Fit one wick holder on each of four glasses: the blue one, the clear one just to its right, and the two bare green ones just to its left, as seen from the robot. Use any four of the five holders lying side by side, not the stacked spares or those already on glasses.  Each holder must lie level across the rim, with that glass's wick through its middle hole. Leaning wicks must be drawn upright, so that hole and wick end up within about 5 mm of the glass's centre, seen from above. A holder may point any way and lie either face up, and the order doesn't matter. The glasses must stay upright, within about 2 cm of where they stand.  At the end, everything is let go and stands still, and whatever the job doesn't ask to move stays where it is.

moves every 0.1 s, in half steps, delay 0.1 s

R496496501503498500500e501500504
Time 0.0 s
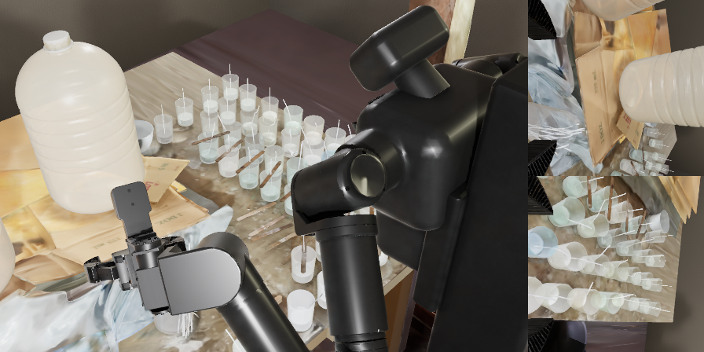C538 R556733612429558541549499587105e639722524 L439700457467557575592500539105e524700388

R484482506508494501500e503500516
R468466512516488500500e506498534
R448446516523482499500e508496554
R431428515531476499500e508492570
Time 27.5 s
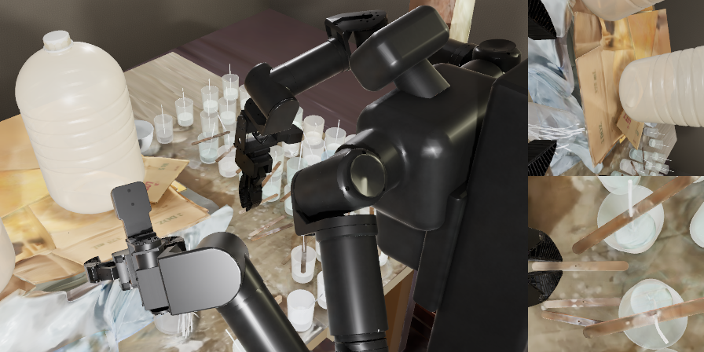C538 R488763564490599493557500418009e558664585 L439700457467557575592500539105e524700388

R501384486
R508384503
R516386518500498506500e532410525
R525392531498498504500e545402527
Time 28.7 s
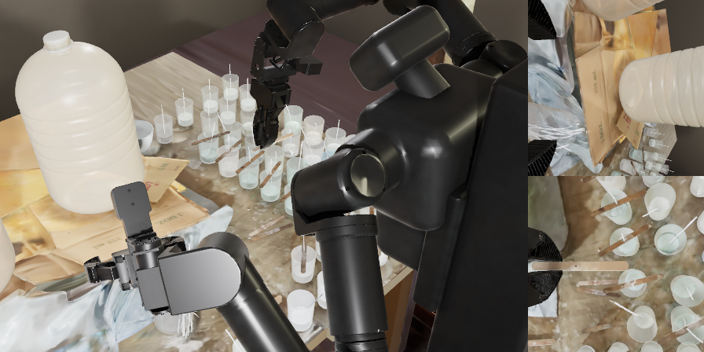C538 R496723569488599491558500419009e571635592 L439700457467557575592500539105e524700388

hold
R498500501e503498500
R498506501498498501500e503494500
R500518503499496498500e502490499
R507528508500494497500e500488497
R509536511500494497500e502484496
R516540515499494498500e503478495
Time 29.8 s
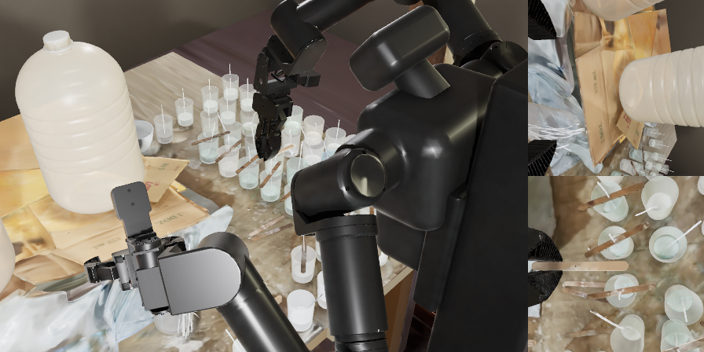C538 R500737574490599486565496424009e572628590 L439700457467557575592500539105e524700388

R550538554499496496500e511466491
R558532563e512466489
R561524569499500496500e515466490
R568514571e516464488
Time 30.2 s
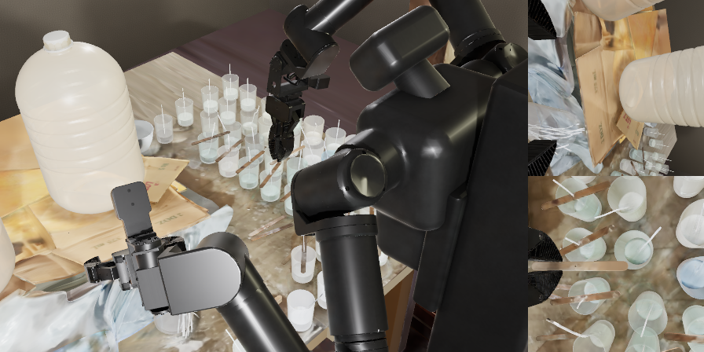C538 R509744585492598484567494426009e574621588 L439700457467557575592500539105e524700388

R568504578499504498500e519462489
R571494576498504501500e521462487
R573488574498506501500e522464489
R569480567498506501500e521468487
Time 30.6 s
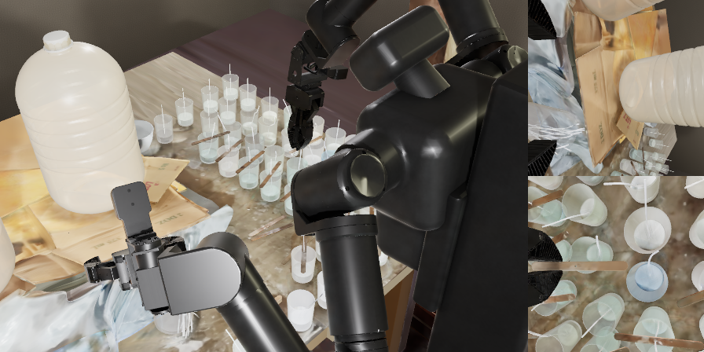C538 R522743599490598482566493425009e578615585 L439700457467557575592500539105e524700388

R564476561500506503500e519470489
R559472555500506503500e519472489
R552474545e516476488
R542476535501504502500e513482491
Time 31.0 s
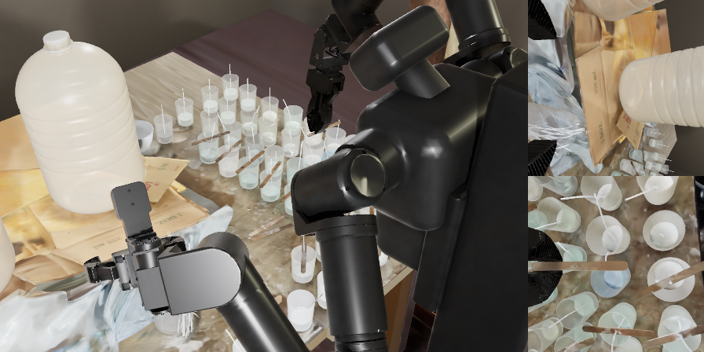C538 R533738609487597482564494423009e581610583 L439700457467557575592500539105e524700388

R531480526e510486494
R522488516500504500500e506492495
R510496505e502496499
hold
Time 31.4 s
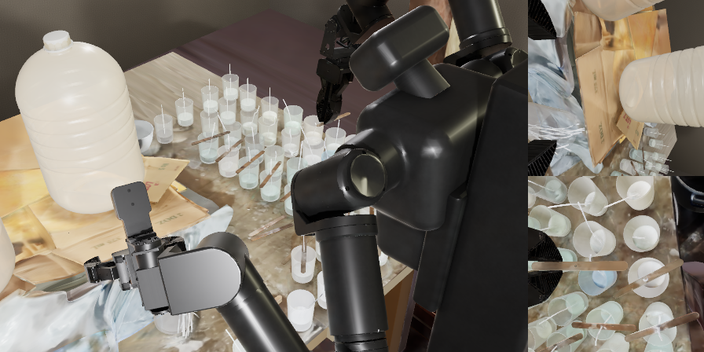C538 R537736613486597483562495422009e583608583 L439700457467557575592500539105e524700388

hold
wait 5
R496530498490500506500
R490560498479500513500
R496568498479502510500
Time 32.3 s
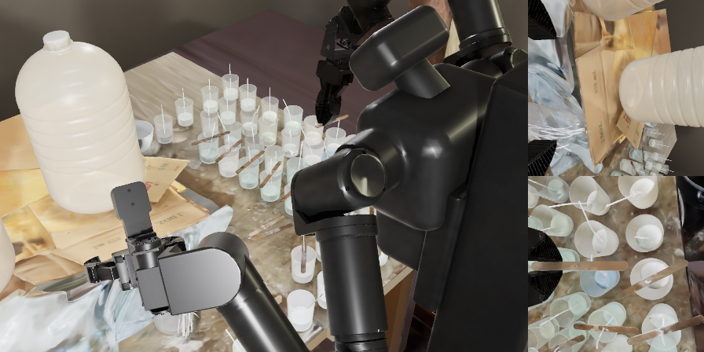C538 R536741613482595476563492423009e584612586 L439700457467557575592500539105e524700388

R494558500482500507500
R493530498490500504500
R500512500
hold
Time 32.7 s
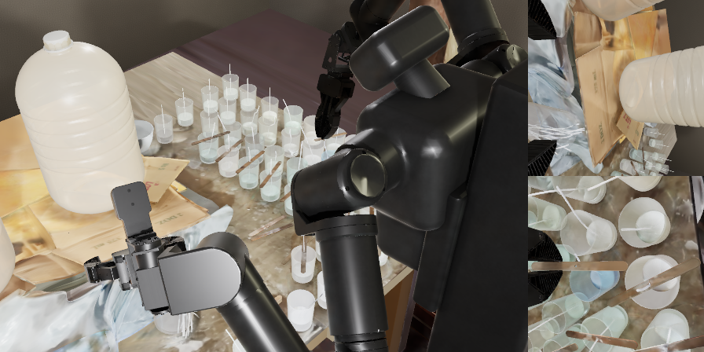C538 R536748612479592468563488423009e584622592 L439700457467557575592500539105e524700388

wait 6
R492506509
R483510517
R486508512
R495502504
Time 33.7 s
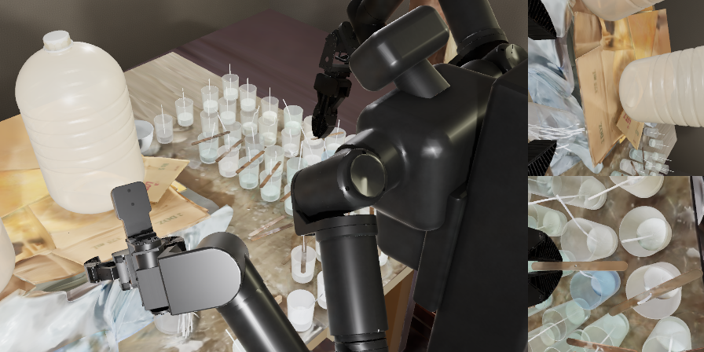C538 R533749615479592468562488423009e584624593 L439700457467557575592500539105e524700388

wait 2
R499502498
R497504497
R496506495
R496506495
R499506496
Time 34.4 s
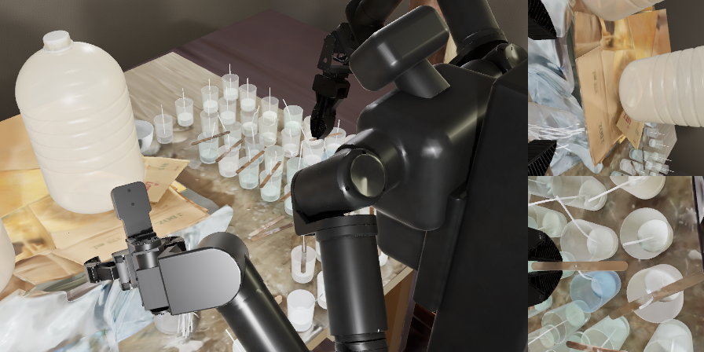C538 R533749614479592468563488423009e583625593 L439700457467557575592500539105e524700388

R499508496
R499506496
R499504496
hold
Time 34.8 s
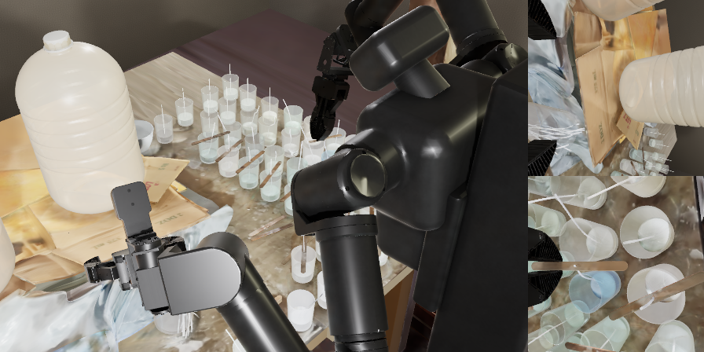C538 R533750614479592468562488423009e582625593 L439700457467557575592500539105e524700388

hold
R499506493503496500500
R499512487503494500500
R507512478509486498500
R513510475513480497500
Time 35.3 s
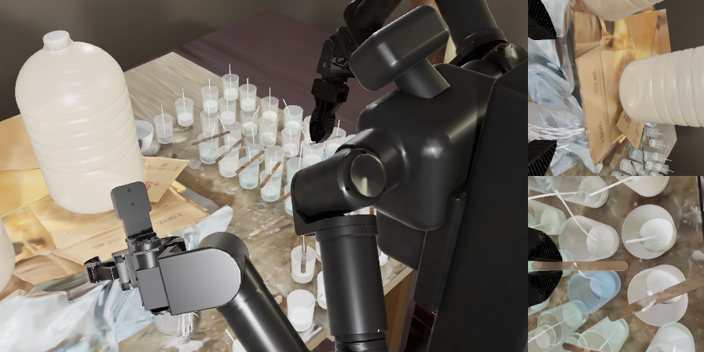C538 R533753612481594471566491426009e581624592 L439700457467557575592500539105e524700388

R513506473514476495500
R516506476516476494500
R515506474514476495500
R516506476516478497500e499480487
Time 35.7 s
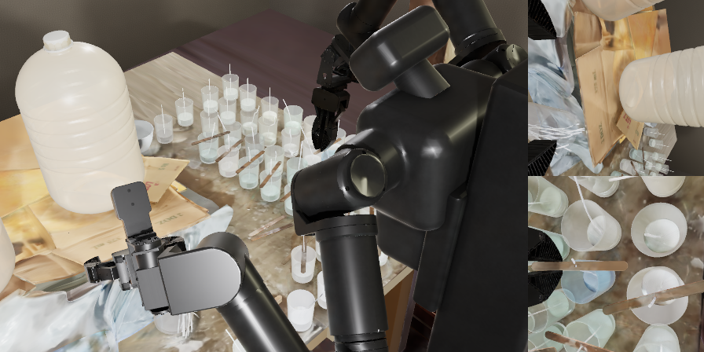C538 R535754606488597479578496438009e577620588 L439700457467557575592500539105e524700388

R516506476516478497500e505480490
R508504469513478497500
R507508478510482496500
R505510485509486498500e505500503
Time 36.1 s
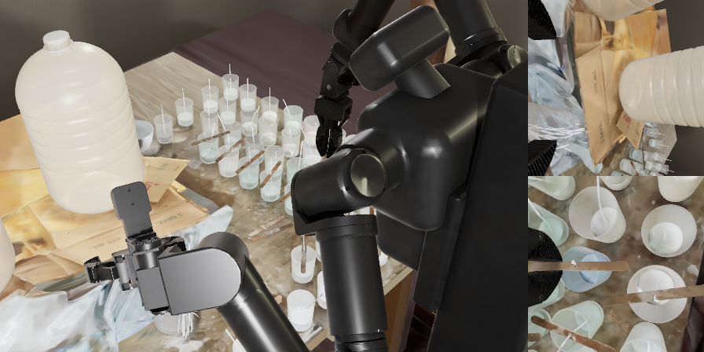C538 R538756602493599488587500450009e576617586 L439700457467557575592500539105e524700388

R505514493504494499500e519510515
R495514491
R499510496
hold
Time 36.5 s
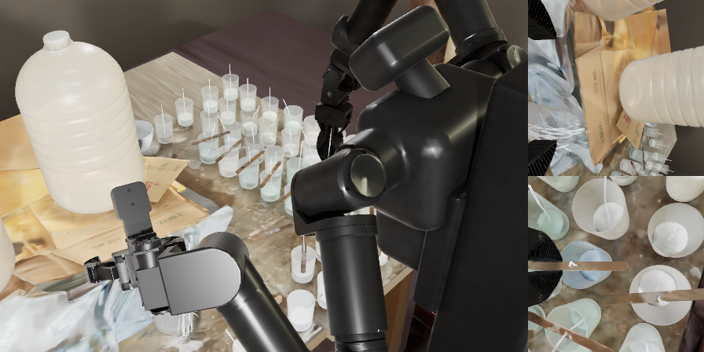C538 R539758601494599489588500452009e576618587 L439700457467557575592500539105e524700388

hold
hold
R498500501500500500509
R498500501500500500509
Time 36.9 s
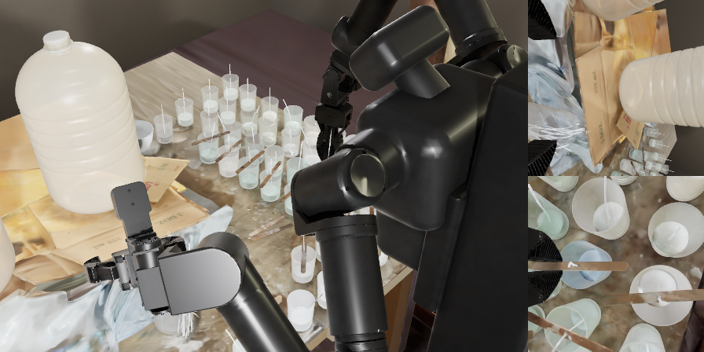C538 R539758601494599489588500452010e576618587 L439700457467557575592500539105e524700388

R500500500500500500507
hold
hold
hold
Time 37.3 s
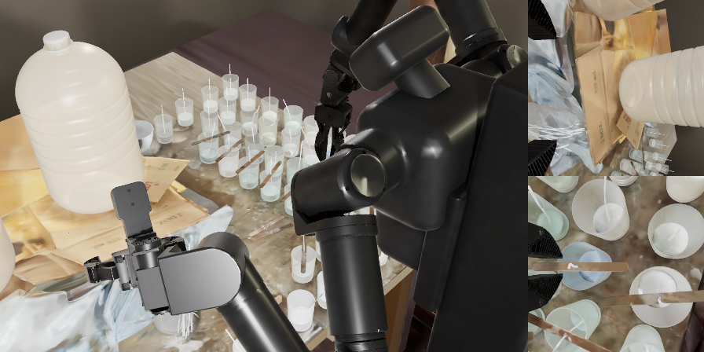C538 R539758601494599489588500452017e577616586 L439700457467557575592500539105e524700388

hold
R500458497
R498414494
R466416476504508502500
R442442452504514502500e501462470
R423470427502514499500e479486479
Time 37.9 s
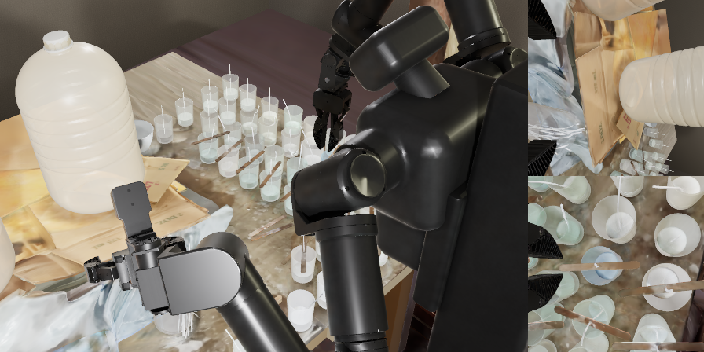C538 R534745596495599491585500447017e577609581 L439700457467557575592500539105e524700388

R413484419502518499500
R414492413503518497500
R415494421504516499500e446514475
R429496437503512500500e464522492
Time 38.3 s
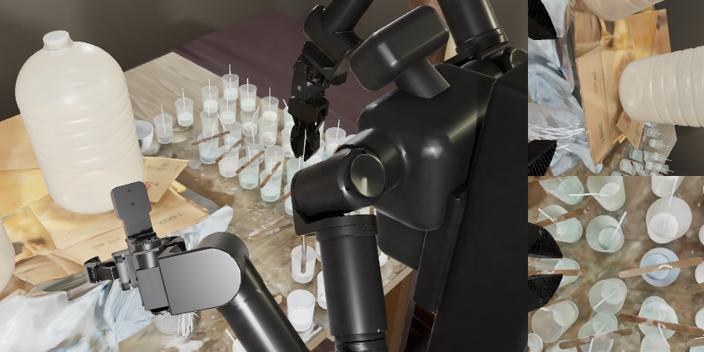C538 R519743582495600493576499436017e570608575 L439700457467557575592500539105e524700388

R443496444500510500500
R469498471
R486500491e495508504
Re504508510
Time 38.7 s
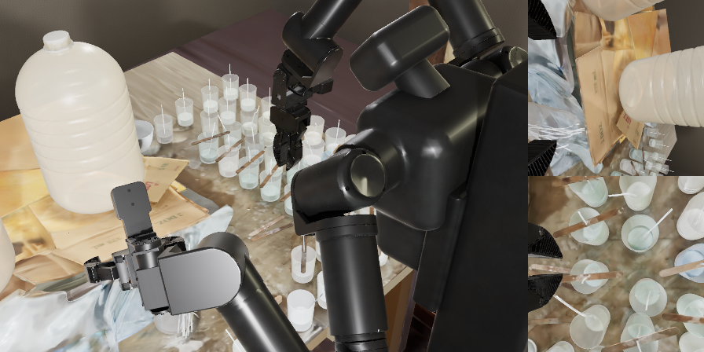C538 R511742574496600495573500431017e564611573 L439700457467557575592500539105e524700388

R496500498
hold
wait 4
R496502495e498504501
R485504486502498499500e492514507
